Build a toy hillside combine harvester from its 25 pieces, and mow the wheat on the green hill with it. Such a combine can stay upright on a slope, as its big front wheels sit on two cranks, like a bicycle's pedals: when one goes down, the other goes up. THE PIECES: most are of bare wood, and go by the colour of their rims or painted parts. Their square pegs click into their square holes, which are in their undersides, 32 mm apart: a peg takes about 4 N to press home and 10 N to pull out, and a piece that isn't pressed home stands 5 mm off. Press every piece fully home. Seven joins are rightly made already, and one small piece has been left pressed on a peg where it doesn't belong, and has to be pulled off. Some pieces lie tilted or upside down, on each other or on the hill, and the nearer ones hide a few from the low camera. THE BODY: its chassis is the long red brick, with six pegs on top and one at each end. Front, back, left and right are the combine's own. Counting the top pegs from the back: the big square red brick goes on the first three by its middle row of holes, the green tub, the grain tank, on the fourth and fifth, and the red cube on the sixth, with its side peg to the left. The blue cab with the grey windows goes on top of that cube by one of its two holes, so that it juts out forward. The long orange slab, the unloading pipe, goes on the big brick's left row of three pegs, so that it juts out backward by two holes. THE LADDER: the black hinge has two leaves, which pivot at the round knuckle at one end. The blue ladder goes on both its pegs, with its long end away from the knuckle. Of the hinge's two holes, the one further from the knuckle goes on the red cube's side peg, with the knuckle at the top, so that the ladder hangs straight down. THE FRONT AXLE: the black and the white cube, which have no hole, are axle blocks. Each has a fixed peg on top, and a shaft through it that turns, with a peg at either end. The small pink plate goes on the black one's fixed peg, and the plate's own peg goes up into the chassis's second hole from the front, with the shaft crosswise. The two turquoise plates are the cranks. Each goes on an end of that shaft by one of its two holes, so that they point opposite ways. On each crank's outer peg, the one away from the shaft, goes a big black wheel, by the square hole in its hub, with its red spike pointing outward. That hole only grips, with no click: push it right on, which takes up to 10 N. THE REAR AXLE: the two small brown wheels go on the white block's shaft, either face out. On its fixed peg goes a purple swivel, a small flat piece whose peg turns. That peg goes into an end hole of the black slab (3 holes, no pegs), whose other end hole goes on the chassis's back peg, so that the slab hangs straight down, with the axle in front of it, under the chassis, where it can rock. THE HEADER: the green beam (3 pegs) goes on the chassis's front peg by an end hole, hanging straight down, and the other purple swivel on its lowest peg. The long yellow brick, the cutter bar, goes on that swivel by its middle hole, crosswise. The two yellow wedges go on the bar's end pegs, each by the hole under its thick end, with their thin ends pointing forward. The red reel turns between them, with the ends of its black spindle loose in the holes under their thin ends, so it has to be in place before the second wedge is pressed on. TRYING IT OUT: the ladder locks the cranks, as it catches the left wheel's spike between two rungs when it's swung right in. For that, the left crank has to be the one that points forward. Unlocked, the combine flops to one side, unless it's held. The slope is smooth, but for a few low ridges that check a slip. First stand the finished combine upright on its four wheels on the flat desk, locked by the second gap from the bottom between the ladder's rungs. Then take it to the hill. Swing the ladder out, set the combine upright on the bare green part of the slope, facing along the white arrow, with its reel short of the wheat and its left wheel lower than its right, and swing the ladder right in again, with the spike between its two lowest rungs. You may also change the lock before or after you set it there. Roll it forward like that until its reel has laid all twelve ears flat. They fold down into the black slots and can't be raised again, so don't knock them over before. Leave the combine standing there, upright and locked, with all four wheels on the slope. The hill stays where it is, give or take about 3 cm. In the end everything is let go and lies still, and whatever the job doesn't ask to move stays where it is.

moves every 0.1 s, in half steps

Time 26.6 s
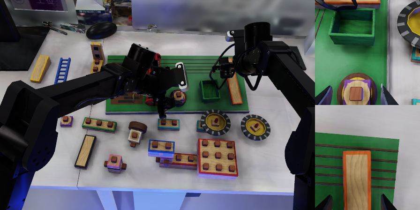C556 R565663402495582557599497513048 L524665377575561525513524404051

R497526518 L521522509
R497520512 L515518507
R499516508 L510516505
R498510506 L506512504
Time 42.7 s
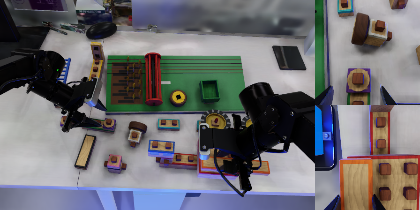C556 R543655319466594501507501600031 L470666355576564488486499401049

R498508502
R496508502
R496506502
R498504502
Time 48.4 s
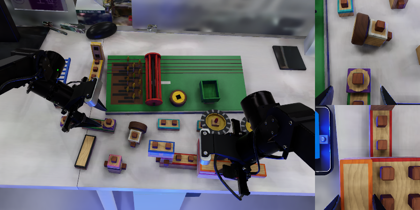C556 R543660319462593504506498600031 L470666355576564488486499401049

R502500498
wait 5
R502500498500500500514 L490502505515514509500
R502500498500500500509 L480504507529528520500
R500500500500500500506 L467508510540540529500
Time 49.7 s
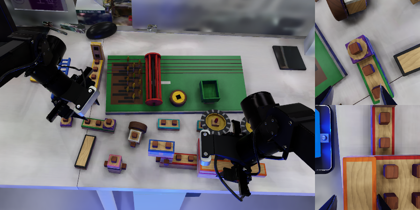C556 R543660319463593503506499600039 L461664359552585490443526422049

R507470512500504500500 L446498508533558538500
R502468530502512498500 L446494506529560538500
R497476546502520496500 L444492504525562538500
R493484567503530492518 L442490504519564539500
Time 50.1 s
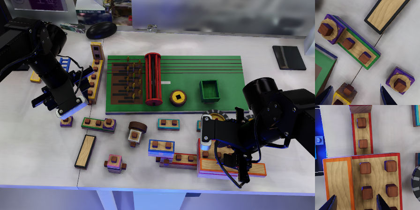C556 R543655326465593508514497599043 L452661361529595493414523455049

R487486579503536492518 L438492502515564539500
R479488596508544493524 L442508498505562538500
R471490608510550497516 L444522496494558536500
R462492615512556501508 L461542489486538527500
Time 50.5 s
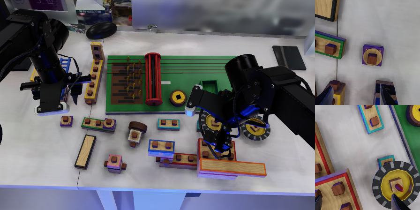C556 R538653344473594520540492591070 L443662362507599490401506490049

R456494619514558503500 L477552484481518517500
R454498611516556505500 L487536489487506509500
R455502603517552509500 L490516495492502507500
R462512589515544509500 L490504499496502506500
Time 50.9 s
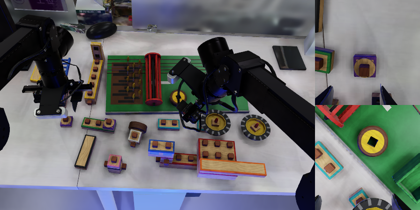C556 R529655364480591535566486574071 L442666361504599484400503495049

R465518579513536509500 L490506497496500506500
R474532560509522507500 L490508495496500506500
R481540545506512504500 L490508497498500506500
R492522529506506502500 L492508497
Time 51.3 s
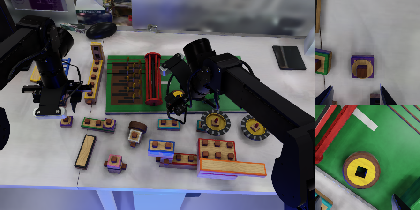C556 R525663373482590540575487565071 L441667360502599483400501495049

R497500516506504502500 L496504498
R499488512506504502500
R499490508506504502500
R499490508
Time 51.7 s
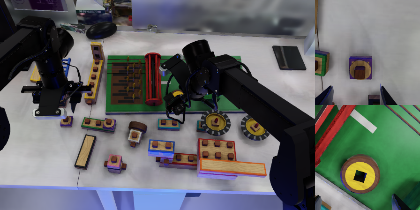C556 R525664374482589541576486564071 L441667360501599483400500496049

R499490508
R500490504
R500492502
R500494502
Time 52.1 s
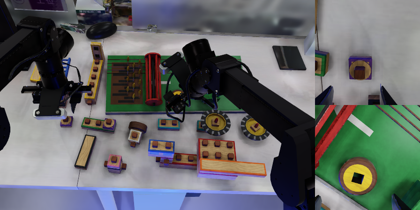C556 R525662375482589543576485563071 L441667360501599483400500495049

hold
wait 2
R498500500498514504500
R496498498499530508500
R494498498499538510493
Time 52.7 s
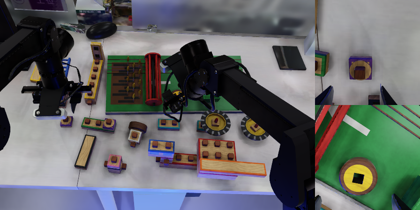C556 R524662375484588544583488554070 L441667360501599483400500495049

R494498498499542512493
R500498502501528508500
R502498502500512504500
R502498502
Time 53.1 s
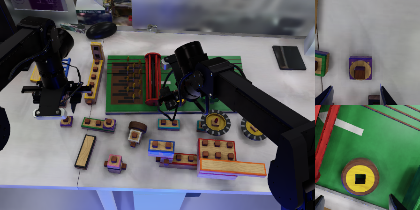C556 R523662374488588546591491541065 L441667360501599483400500495049

hold
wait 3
R501512510502504500500 L498516498498502500500
R499524518502506502500 L496532494
R498538522 L497540492
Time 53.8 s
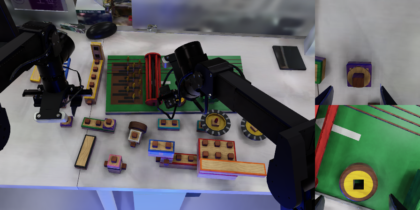C556 R523664377488587548592491539065 L441671359501598481400500496049

R497546520 L500540496
R497536518 L500530500
R497528516 L500524502
R497522512 L500518500
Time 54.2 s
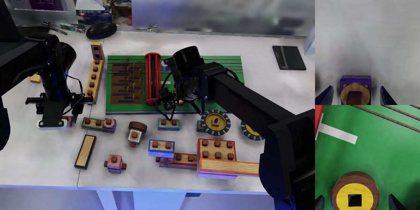C556 R523670379488587548592491538065 L441677358501598481400500496049

R497518510 L500512500
R496512506 L500504502
R498508502
R498508502
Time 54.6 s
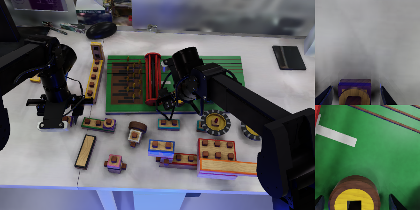C556 R523671380488587548592491538065 L441678358501598481400500496049

R498508502
R500508500500498498460 L500500502500502500460
R500508500500498498460 L500500502500502500460
R500508500498500498460 L502500500500502500465
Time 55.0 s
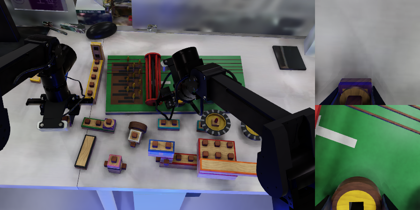C556 R523671380488587548592491538050 L441678358500598482400500496030

R500506500498500500460 L502502500500500500470
R500506500500500500460 L500502500500500500470
R500506498 L500500498498500500470
R500506500
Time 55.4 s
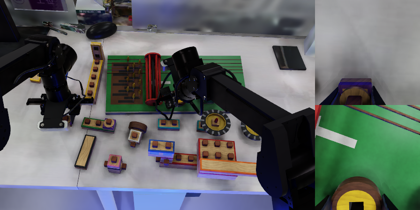C556 R523671380488587548592491538050 L441678358500598482400500497030

R500506500
R500488496 L500484498
R499472490 L500466500
R511450483 L514452499502502500490
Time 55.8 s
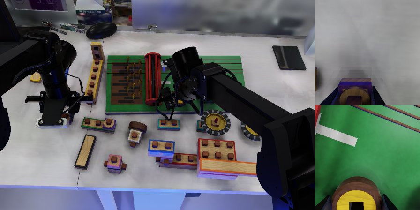C556 R523670379489588547592491538050 L441675359500598482400500497030

R523430480 L530444496504504500490
R551430480 L559446490510510499490
R573446477 L579454485512512499490
R587468476 L601464477516514501490
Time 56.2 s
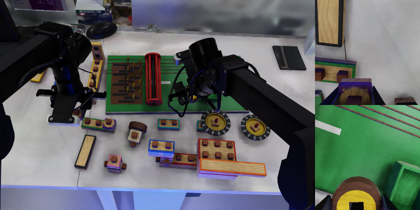C556 R533660376489587548592492537050 L454666356500599487400500505030

R579478477 L610472472518514501490
R559482480500496500490 L614476468522514498490
R543482483 L612478464522512498490
R521484491 L600482463520510499490
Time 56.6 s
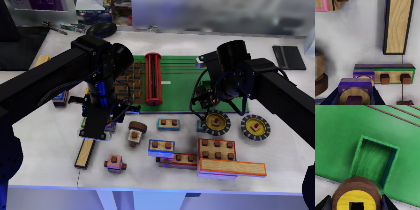C556 R545659372489588546592491537050 L476662348499600498401499517030

R506486498 L590486464518508497490
R496488498 L572492469516506497490
R496488498 L562496474516506497490
R496488498 L539510489512504497490
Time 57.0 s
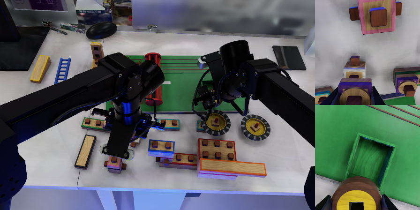C556 R546658372489588547592491538050 L489663341500600506403499523030

R496488498 L524520502508500497490
R498490498 L509516509
R498494498 L503510510
L501506508
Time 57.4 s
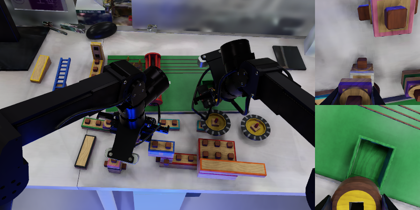C556 R546657372488587547592492538050 L491665341501600508403499523030

L501504508
L501504508
L500504506
L500502506
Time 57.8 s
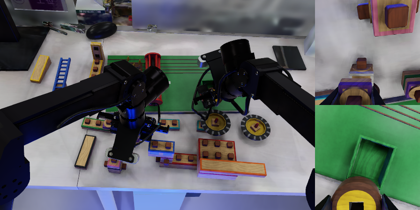C556 R545657372488587547592492538050 L491665342501600508403499523030

L500500506
L500500506
L500502504
hold
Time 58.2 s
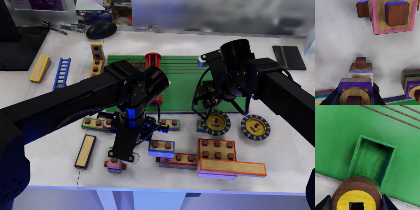C556 R545657372488587547592492538050 L491666342501600509403499523030

hold
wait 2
L498502502
L496506506
L496508506
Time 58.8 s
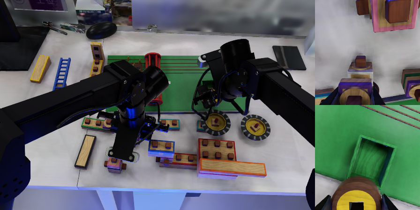C556 R545657372488587547592492538050 L491666343501600509402499522030

L498508506
L498504502
hold
hold
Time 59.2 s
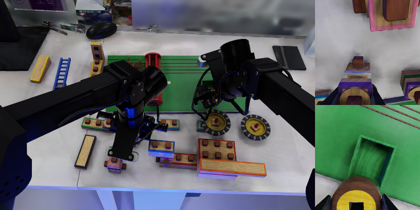C556 R545657372488587547592492538050 L491667343501600509402499522030

hold
L500500500
L500502500
L500504502
L500504502
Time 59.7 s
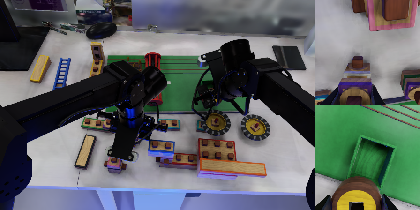C556 R545657372488587547592492538050 L491667344501600509403499522030

L502504502
L502506500
L500506500
hold
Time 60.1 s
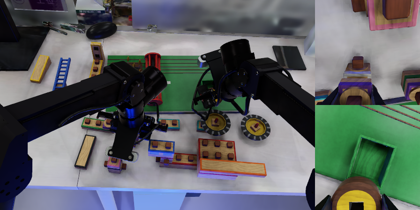C556 R545657372488587547592492538050 L491668344501600509403499522030

hold
hold
L500506502496500500490
L500508502
L500510500
